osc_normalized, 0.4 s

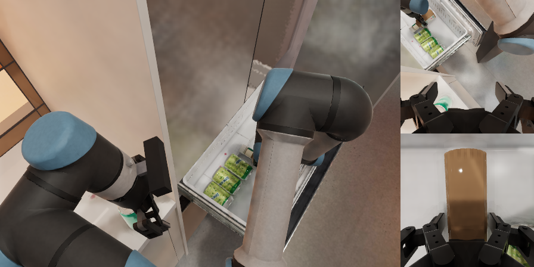R 503 -478 44, -12 -7 -99, -51 86 0, 65. L 286 -14 577, -9 -33 -94, -98 18 3, 84. Camera 70 -8 1152, 50 -21 -84, -39 -92 0

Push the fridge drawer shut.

[0.000, -0.001, 0.128, 0.000, 0.000, 0.000, -0.65, 0.000, 0.000, 0.000, 0.000, 0.000, 0.000, -0.99]
